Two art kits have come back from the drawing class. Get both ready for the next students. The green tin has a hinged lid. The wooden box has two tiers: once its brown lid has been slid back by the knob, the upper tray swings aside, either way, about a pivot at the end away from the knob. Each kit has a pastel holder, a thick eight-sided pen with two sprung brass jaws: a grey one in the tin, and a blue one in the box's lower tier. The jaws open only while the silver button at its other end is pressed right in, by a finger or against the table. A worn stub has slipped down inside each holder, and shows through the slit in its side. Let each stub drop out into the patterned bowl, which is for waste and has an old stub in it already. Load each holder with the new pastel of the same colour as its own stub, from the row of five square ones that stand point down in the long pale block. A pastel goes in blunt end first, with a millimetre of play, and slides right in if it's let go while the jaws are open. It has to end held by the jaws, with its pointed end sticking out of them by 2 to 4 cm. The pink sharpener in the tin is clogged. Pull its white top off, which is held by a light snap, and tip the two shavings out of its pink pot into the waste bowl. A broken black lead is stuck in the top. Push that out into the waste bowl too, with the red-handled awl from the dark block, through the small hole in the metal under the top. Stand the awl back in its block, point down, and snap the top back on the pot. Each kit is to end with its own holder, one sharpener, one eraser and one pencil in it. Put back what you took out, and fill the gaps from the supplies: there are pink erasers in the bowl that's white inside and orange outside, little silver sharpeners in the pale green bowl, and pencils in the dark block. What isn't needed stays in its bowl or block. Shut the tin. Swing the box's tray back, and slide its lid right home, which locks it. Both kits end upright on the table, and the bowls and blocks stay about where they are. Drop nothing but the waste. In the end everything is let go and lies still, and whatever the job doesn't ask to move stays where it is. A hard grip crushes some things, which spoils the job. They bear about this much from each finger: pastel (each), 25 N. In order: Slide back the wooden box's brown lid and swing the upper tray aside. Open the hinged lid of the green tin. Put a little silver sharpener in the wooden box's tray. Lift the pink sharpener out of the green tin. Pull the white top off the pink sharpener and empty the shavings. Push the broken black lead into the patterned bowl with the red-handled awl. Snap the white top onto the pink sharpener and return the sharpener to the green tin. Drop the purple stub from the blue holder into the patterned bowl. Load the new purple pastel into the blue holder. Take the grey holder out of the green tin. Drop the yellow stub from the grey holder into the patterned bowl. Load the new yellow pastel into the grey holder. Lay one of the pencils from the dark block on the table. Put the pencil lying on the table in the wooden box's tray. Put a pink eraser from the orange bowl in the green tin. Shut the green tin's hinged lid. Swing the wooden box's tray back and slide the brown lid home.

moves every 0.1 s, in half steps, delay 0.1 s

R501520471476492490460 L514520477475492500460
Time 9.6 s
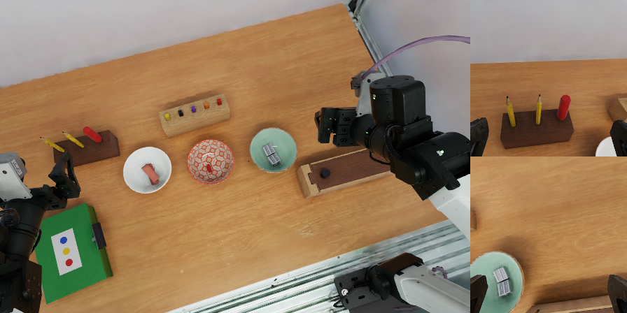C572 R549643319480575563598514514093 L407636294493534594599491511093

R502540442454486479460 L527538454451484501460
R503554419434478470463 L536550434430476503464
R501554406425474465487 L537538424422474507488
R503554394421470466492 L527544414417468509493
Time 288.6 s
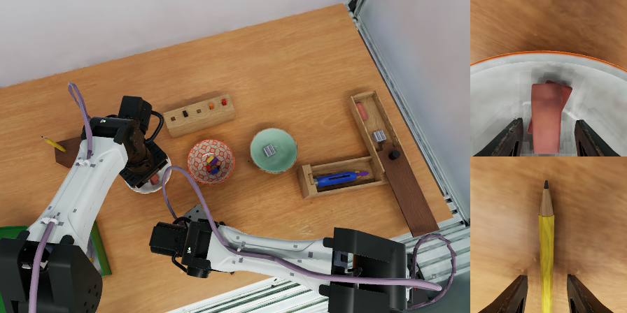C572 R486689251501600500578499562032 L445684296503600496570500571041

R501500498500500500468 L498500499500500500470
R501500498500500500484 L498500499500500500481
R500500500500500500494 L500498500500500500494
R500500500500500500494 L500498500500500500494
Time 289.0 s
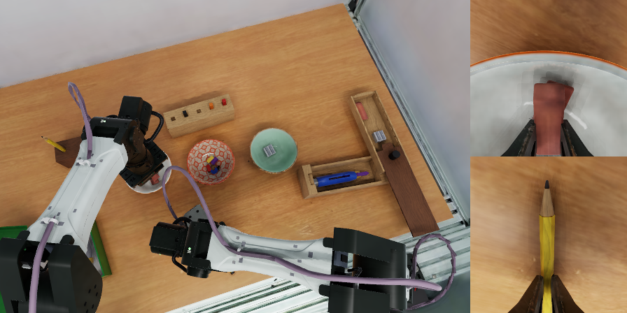C572 R486689251501600500578499562008 L445684296503600496570501571018

R500500500500500500494 L500498500500500500494
R500486500 L500484500
R500472500 L500470500
R522442516 L500438500
R544414533499502502494 L498406499
R580390564499506502494 L468382475502506501490
R608376589500506506494 L438372444500512500490
R630386600501506504494 L402380408498520499504
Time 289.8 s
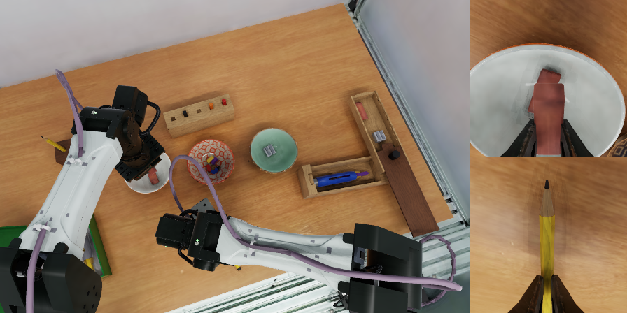C572 R492682256502600500581499559008 L445675297503600498571499570018

R636406594500502500494 L375388393498524499500
R636424588499500497494 L364420381497530501500
R638434586497496497494 L368446382496536501500
R642440588499496497494 L372480383496542501500
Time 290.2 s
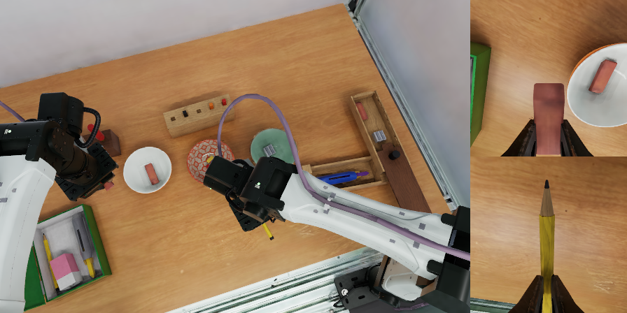C572 R511669273500600500586500551008 L425659283503600499574498567018

R645440591498496499494 L370496387497544501500
R644446588498494499494 L373522392502546501500
R642452588498492499494 L375538405506546502500
R638456588500492500494 L406546440510542503500
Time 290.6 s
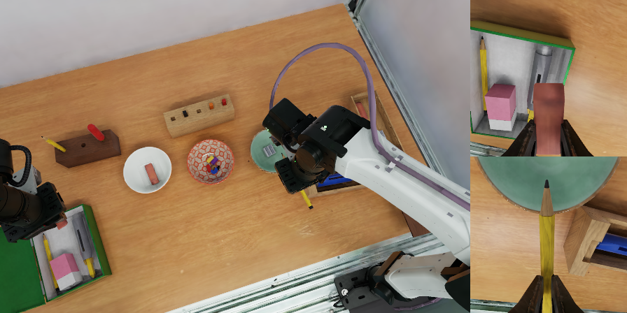C572 R534662290501600498590500544008 L404661263504600494582500558018

R632452593501490503494 L435546473511536504500
R628456598505490504494 L465534499513530504500
R628466600503490503494 L479522508513522504500
R626484597499490502494 L484506512511516504500
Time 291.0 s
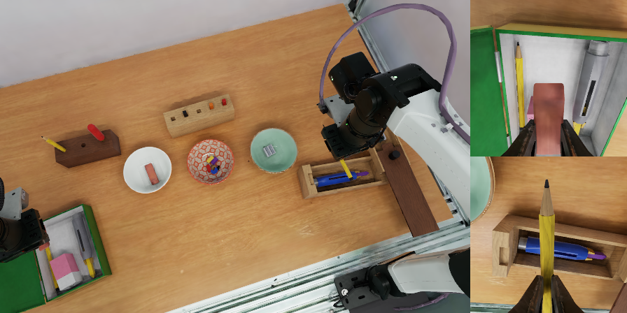C572 R556658306500600499593500538008 L394669255503600493588500547018

R623490596497490501494 L486496510510510503500
R626498599499492502494 L491492510508508502500
R629504602501492503494 L494492506508506502500
R600512576501492503494 L496492507506504502500
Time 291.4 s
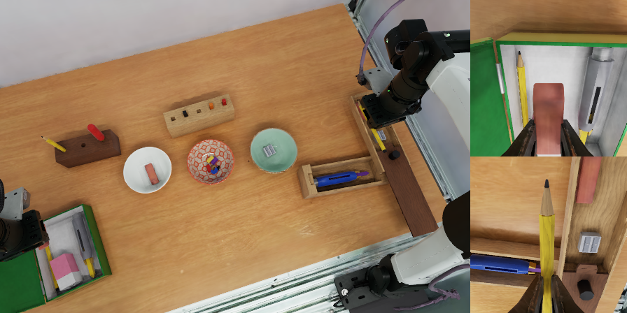C572 R577659322500600497594501534008 L393671255502600495590500544018

R566518550501490503494 L496492505506504500490
R530514524501488503494 L497490503
R512504523506486502494 L497490503504502499504
R509496524508490501494 L501492504
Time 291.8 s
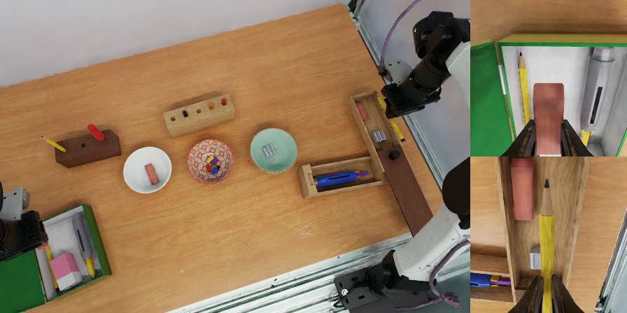C572 R588664329500600494594502533008 L393670255502600496591500543018

R508490521508492501494 L503496505
R505488518508494501494 L503498505503500499490
R503486516506494500494 L501498504
R503486516508494501494 L501498503502500501504
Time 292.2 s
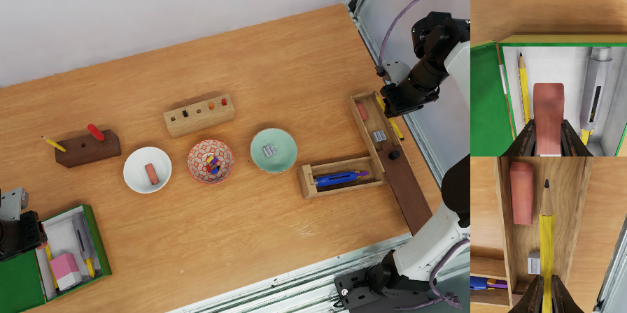C572 R588665330500600495594502535008 L393670255502600497591499542018

R506486514506494502494
R505488512506496502494
R503490509 L499500502500500500490
hold
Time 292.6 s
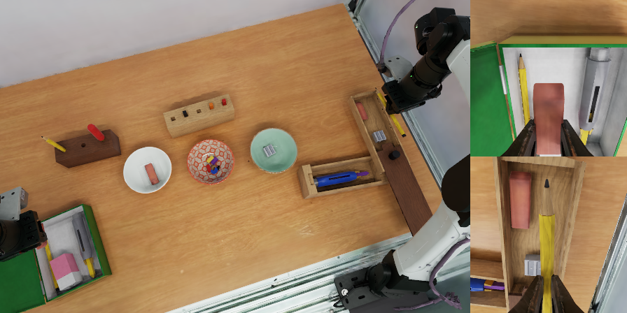C572 R589663332500600498593501537008 L393670256502600498591499542018

L500502500498498499504
hold
hold
R494516504498498499494 L498516506510500503490
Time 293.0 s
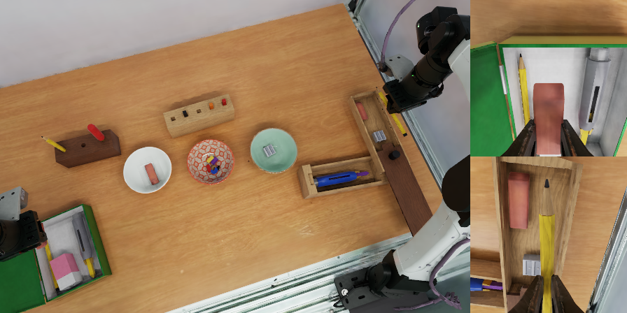C572 R589663332500600498593501537008 L393670256502600498591499542018

R490532511494496498494 L498530512520500509490
R490540511494496498494 L499538510518500508504
R494540511 L498532508515500507500
R494532506 L493524515511500504500
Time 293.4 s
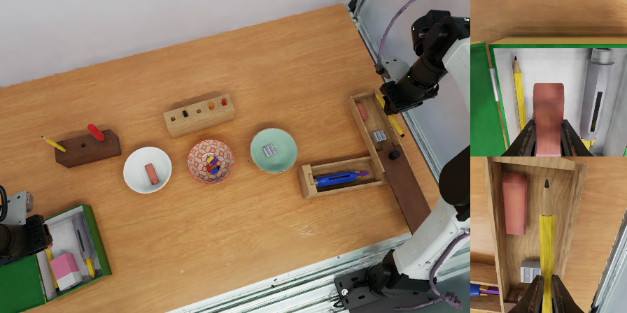C572 R589667333500600495593502537008 L393674255500600502591499542018

R493528502 L494528511508500502490
R493536496 L499540504
R492538493 L500550500500500500504
R492534493 L501554498
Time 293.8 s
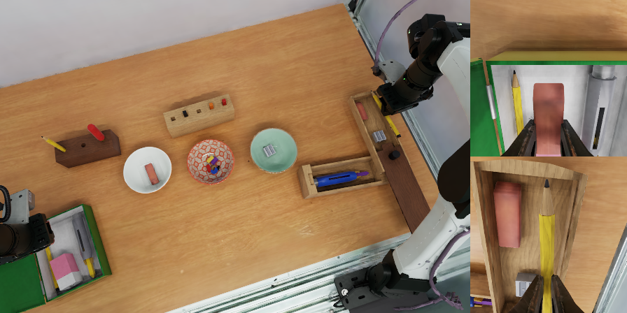C572 R589671334500600496593502537008 L393677257498600507591499542018

R493530496 L499552497
R493526496 L501552498499500497490
R492522493 L501546496
R492524491 L502542494497500497504
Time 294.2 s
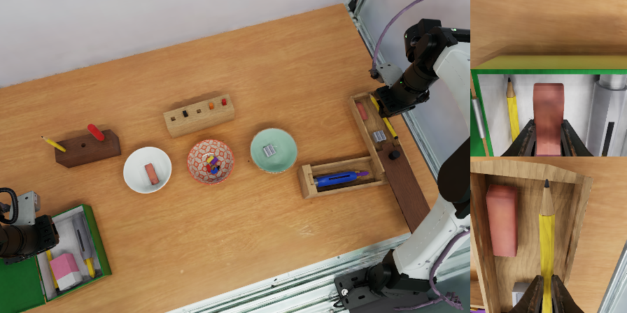C572 R589673334500600497593502538008 L392681257498600508591499542018

R492526487 L502540492
R492526487 L506540489
R492526487 L506542487495498496490
R492520487 L506536487
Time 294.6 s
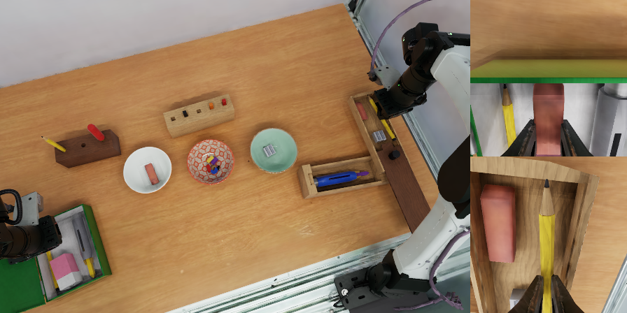C572 R589676334500600497593502538008 L392684258497600508591499542018

R492516487 L506532489497498497504
R492512485 L503526490
R490510484 L503524490
R490510484 L503522490495500496490
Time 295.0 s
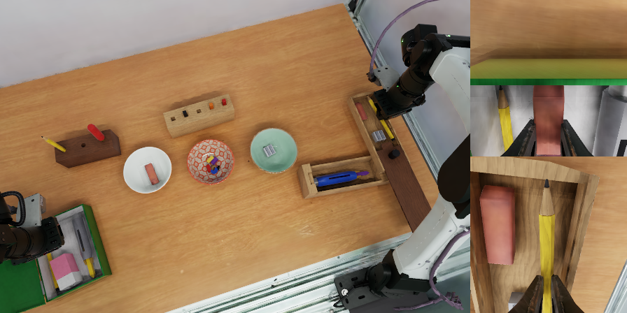C572 R589677334500600497593501538008 L393686257497600508591499542018

R490510484 L505522491495500496490
R492508485 L506520489495500496504
R495500496 L503514490
R499494502 L501506496
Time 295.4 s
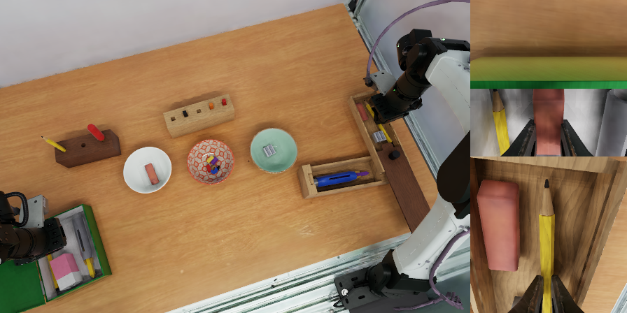C572 R588679332500600494592503538008 L393688256499600507591498542018

R501494503 L498500499500500500490
R501494503
R501494503 L500500500500500500504
R501494503
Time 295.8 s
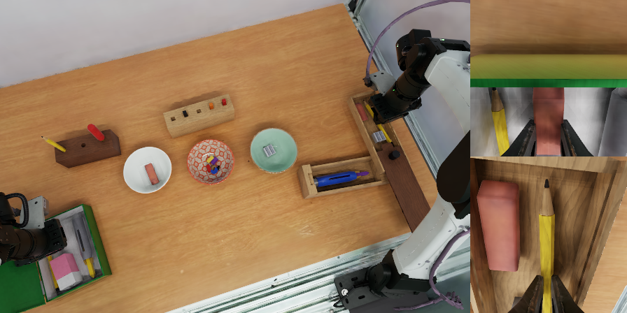C572 R588679332500600494592503539008 L393688256499600507591498542018

R501494503
R501496503 L500500500500500500490
R502496501
R502496501 L500500500500500500504
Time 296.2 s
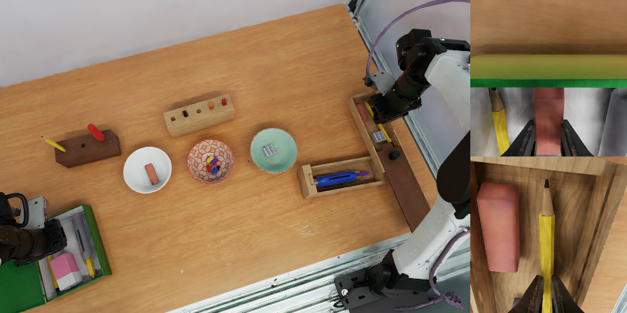C572 R588679332500600495592502539008 L393688256499600507591498542018

R500496500
R502496501502500501514 L500500500500500500514
R501496498502500501508 L500500500500500500511
R501498498500500500506 L500500500500500500508
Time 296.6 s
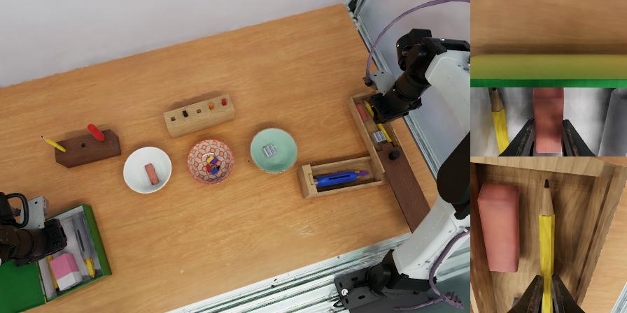C572 R588678332500600495592502539013 L393688256499600507591498542025

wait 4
R500498500 L500496500
R502496501 L500494500
R500466500 L500462500
R500436500 L500432500
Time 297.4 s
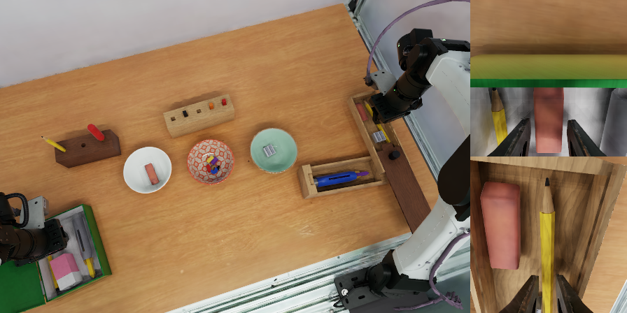C572 R588678332500600496592502539015 L393688256499600507591498542029

R503424490500520500500 L497402501
R505428477500542500500 L497382501
R506446456498568499500 L493358481498500508500
R508458448498586499500 L489342461490500511500
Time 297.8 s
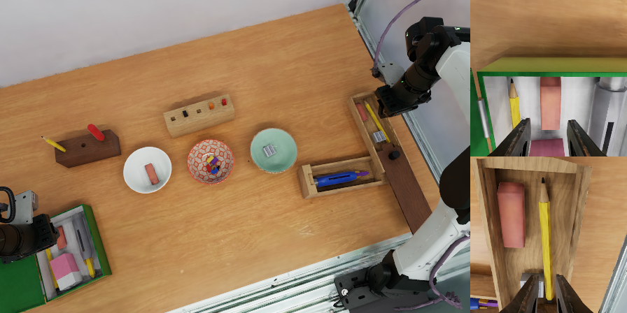C572 R588669332500600497595501531015 L392678258498600508591499542029

R509470444497596501500 L480336439482498517500
R511480440496602501500 L473338422474498521500
R514482444496606501500 L463350398466496527500
R513482445497608501500 L458360383459496531500
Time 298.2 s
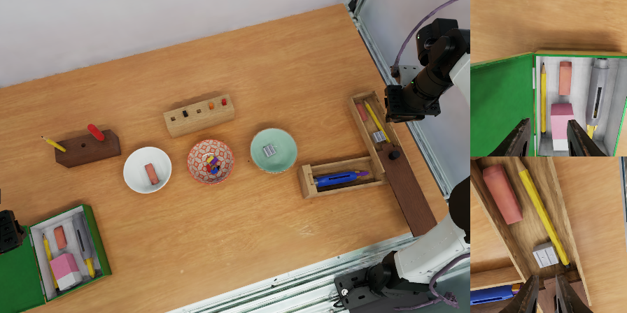C572 R588663325500600499600500492015 L387655255490599506590506544029

R511480445497608501500 L457404379457498530540
R511480445497608501500 L458442382457498530540
R511480447497608503539 L469472400462500526527
R511484447497608503539 L475482421470500522500
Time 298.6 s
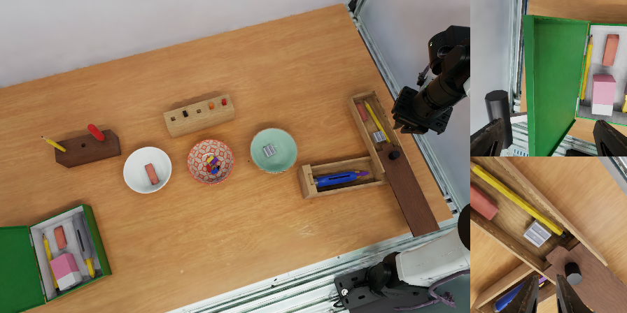C572 R590659319501600500585500448022 L379643242478597490587524544068

R509484444497608503525 L485482447480502517500
R508486442497608503500 L491480463487502513500
R506498454497586503500 L496480473493502510500
R505514466495566503500 L499480477493500508500
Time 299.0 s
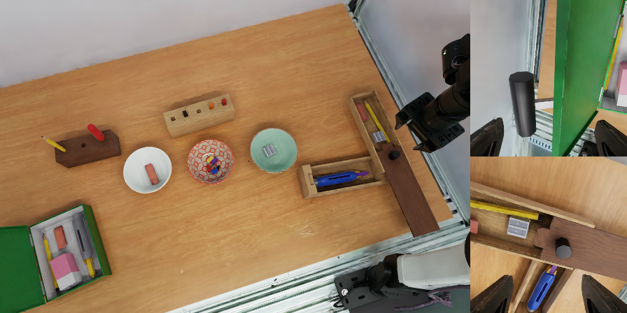C572 R592656313501600502552501415054 L377643237473595482586532541070

R503524478494544504500 L500480479495500509500
R502526488494530504500 L500480479496500507500
R503518497497520503500 L502482482496500505500
R502510501499514502500 L502490486
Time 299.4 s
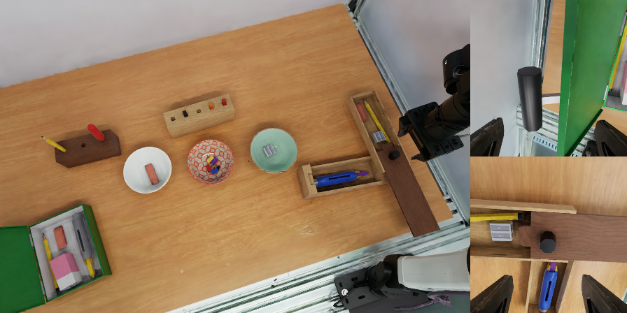C572 R592657309501600499535499406054 L376641236470594482585535540070

R502508501499512502500 L501498492
R502508501499510502500
R502508501499508502500
R501508498499506502500
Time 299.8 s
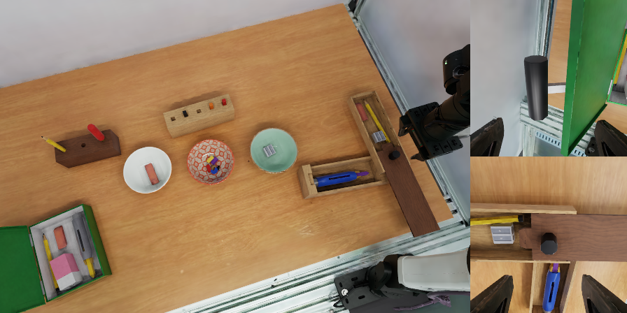C572 R592658310501600499531499405054 L376640234469593480584536540070

R501506498
R498504499
hold
hold
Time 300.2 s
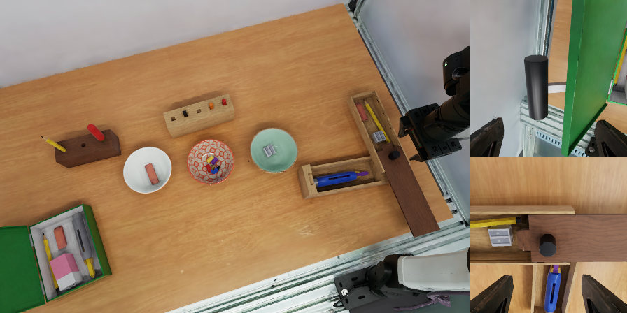C572 R593659309501600499529499404054 L376640234469593480584536540070

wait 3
R501510503 L494518498
R503518505 L489534494
R503528505 L483548493
R503534505 L480550496
R503536505 L476546503506500506500
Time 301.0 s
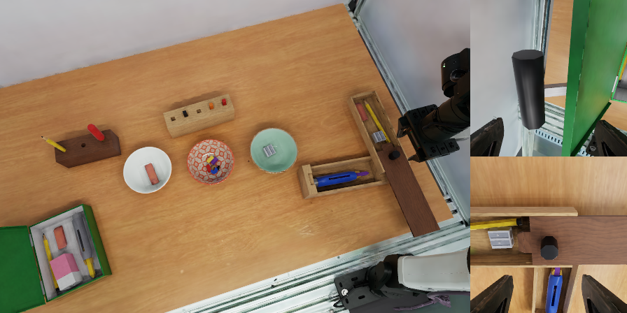C572 R592660310500600500529500404054 L376645231473593476585535539070

R502534507 L475546505508502507500
R502534507 L504518520510502507500
R502536507 L533492536510502507500
R501530504 L536478539510502507500
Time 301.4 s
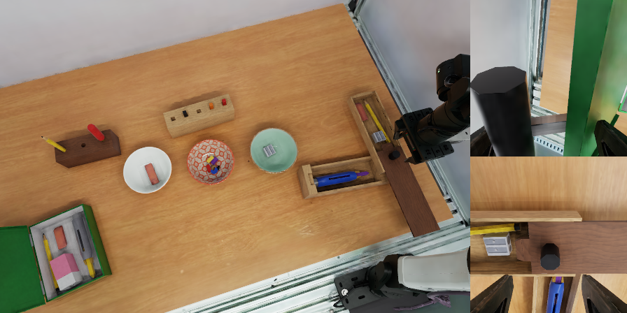C572 R593664310501600500529500404054 L375653230473593475585535539070

R501530503 L556476541508498507500
R501530503 L567476538509494505500
R502528501 L562480535508494502500
R500528500 L572480538510496501500
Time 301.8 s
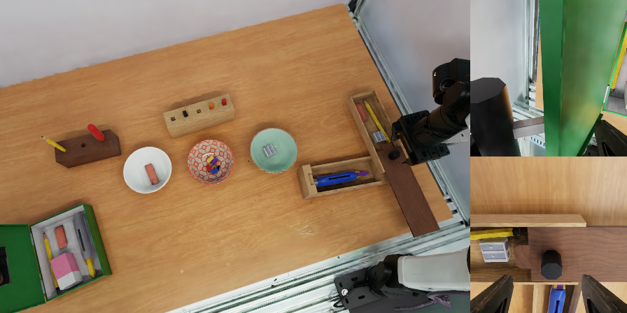C572 R593667310501600501529501404054 L381651235468592476585539537070

R500528500 L580486540509494499500
R500526500 L567490534509494497500
R501524498 L576494537509494497500
R501524498 L578498538509492497500
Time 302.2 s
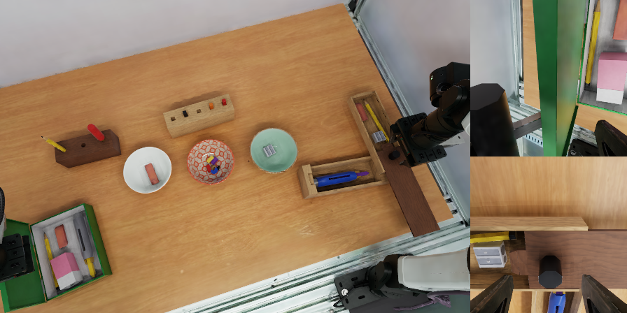C572 R593669310501600501529501404054 L390649240467591477585540536070

R499522497 L566498532508492496500
R499522496 L573506534506492496500
R499522496 L573514536506490496500
R499520496 L560514530503490497500
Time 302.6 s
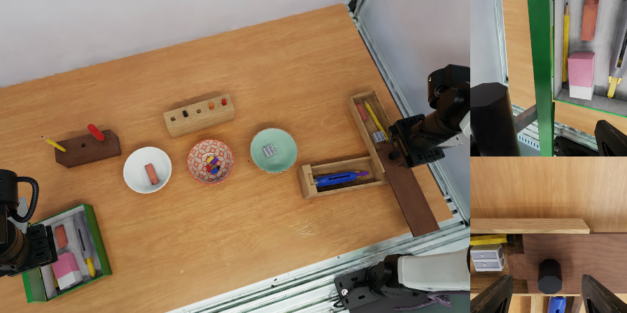C572 R593671310501600501529501404054 L400650245467592479585539536070

R499518497 L566526532503492497492
R500512500 L565536533505490497492
R500512500 L552530527505490497494
R501512498 L554548528505492497500
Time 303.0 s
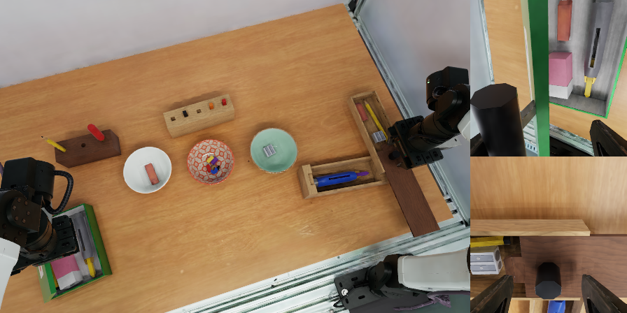C572 R593672309501600501529501404054 L408653249467592478585539536063

R501512498 L550564527505492497500
R501510498 L541556522505492497500
R501508498 L541568524505494497494
R501504498 L536572524507492498494
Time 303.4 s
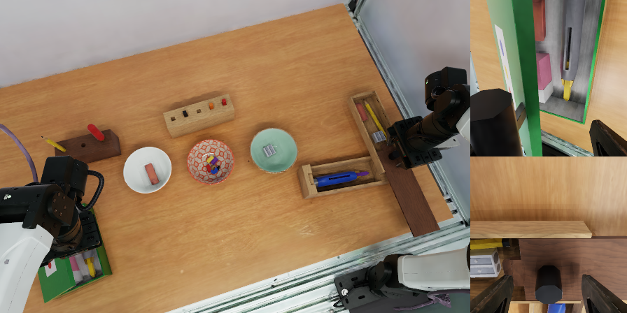C572 R593673309500600500529500404054 L414660251468592477585539537062

L529564520507494498500
L531564522507494498500
L527556521509494499500
L525556521507496498500
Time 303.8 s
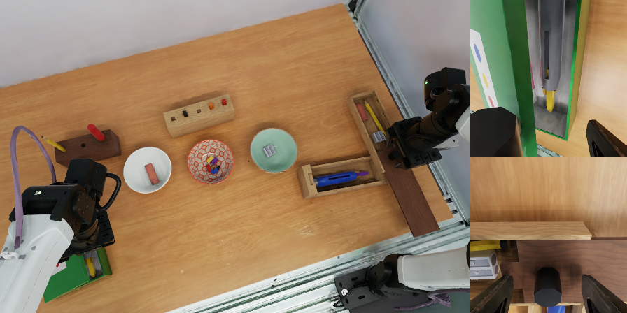C572 R593673309500600499529499404054 L417669253468592477584539537057

L522544516507496498500
L517538514507496498500
L513534511507496498500
L512534508505496497500
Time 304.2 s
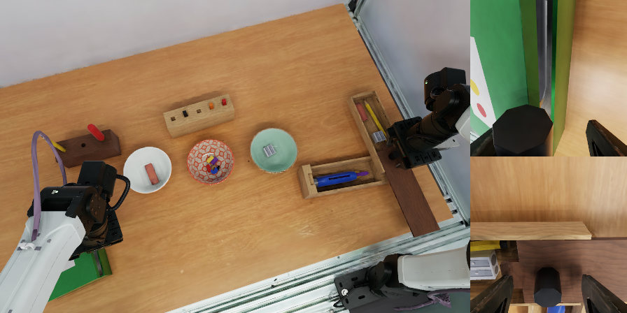C572 R593673309500600499529499404054 L419674254468592478584538538057

L512528508
L513526506
L511524506
L511528504
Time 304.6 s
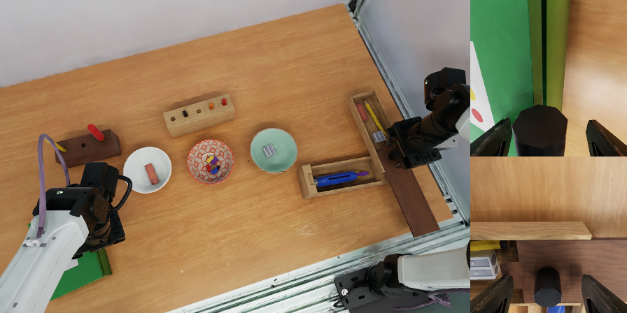C572 R593673309500600499529499404054 L419677254468592479584538539057

L511530504
L511526504
L510520501
L510514501
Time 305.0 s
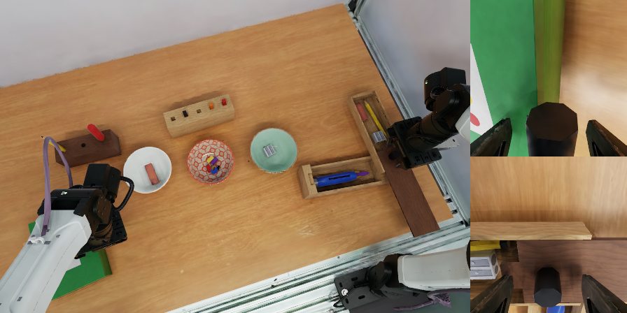C572 R593673309500600499529499404054 L419680255468592479584538539057

L510510501
L510510501
L510510501
L510510501
L510510501
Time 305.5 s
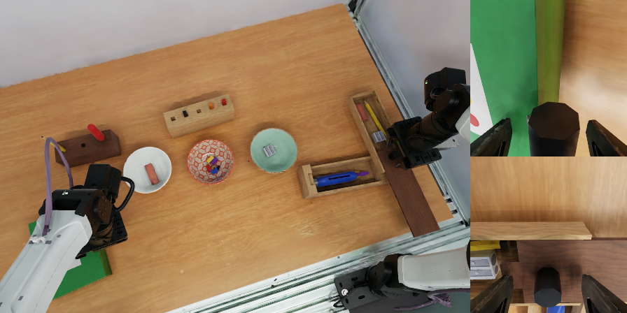C572 R593673309500600499529499404054 L419680255468592479584538539057

L508508501
L508508501
L508508501
L507508498
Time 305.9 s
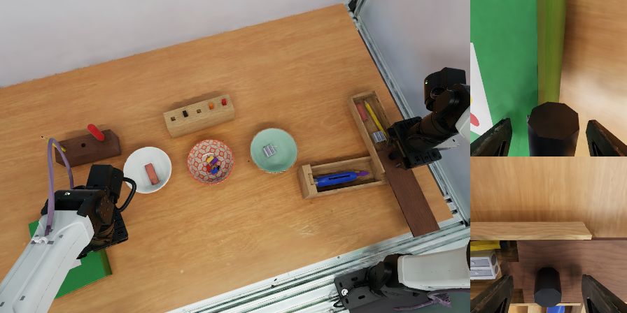C572 R593673309500600499529499404054 L419680255467592479583539540057

L507506498
L507506498
L507506498
L507506498
L507506498
L507506498
R500500500500498500460 L507506498
R500500500500498500460 L507506498
R500500500500500500470 L507506498
R500500500500500500492 L507506498
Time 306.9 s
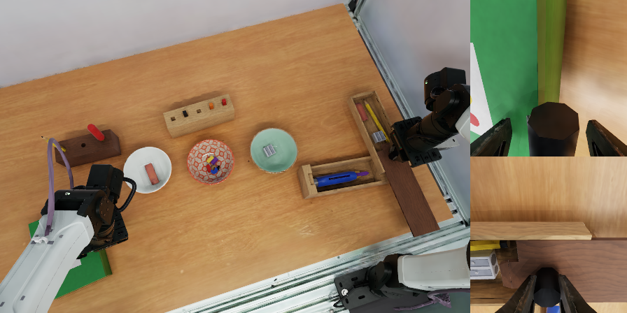C572 R593673309500600499529499404018 L419680255467592479583539540057

R500500500500500500492 L507506498
R500500500500500500492 L507506498
R498500499501484498490 L513482500
R496500499499470496490 L518458504
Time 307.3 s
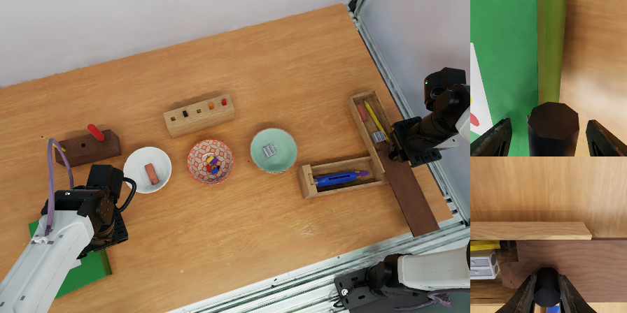C572 R593673309500600499530499404018 L419680255467592479583539540057

R495500496500456494490 L527432509
R497500495501448492490 L529406514
R497500495501444492490 L511394504
R497500495501440492490 L497394491494500506500
